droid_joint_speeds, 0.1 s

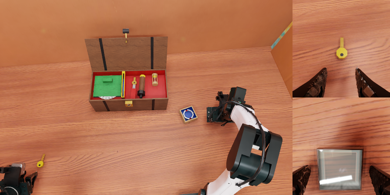R joints -24 110 64 -30 -5 -17, 354 -398 20, 26 -3 -96, -12 -99 0, 86. L joints 75 85 40 -41 40 84, 163 441 66, 64 -11 -76, -17 -99 0, 48. Camera 62 -36 909, 43 -3 -90, -9 -100 -1

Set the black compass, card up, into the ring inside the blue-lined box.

[-0.05, -0.31, 0.27, -0.53, -0.01, -0.04, 0.11, 0.00, 0.00, 0.00, 0.00, 0.00, 0.00, 0.50]
